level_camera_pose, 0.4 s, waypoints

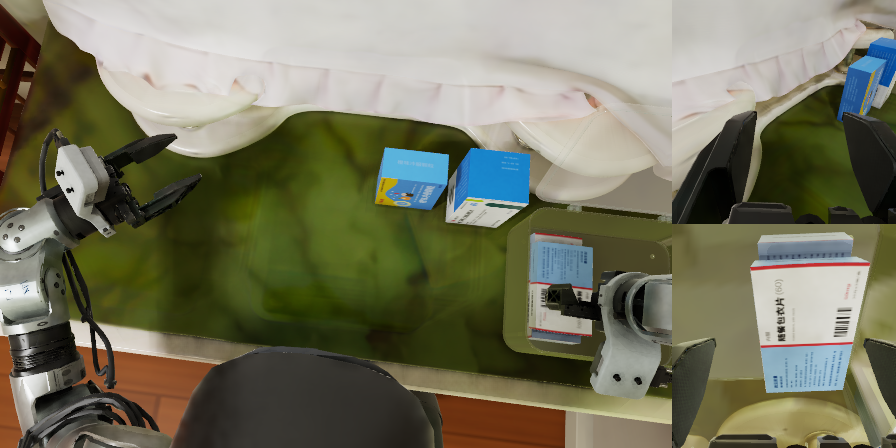R 290 614 53, 2 99 11, -98 0 18, 81. L -170 545 200, 85 8 53, 53 -1 -85, 50. Camera 702, 0 97 23, 100 0 0
R573654263502599511402500518081 L458636300585508553553499415050

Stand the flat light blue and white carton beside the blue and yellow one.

R572657263502599511401501513082 L434634296571510570570480431050
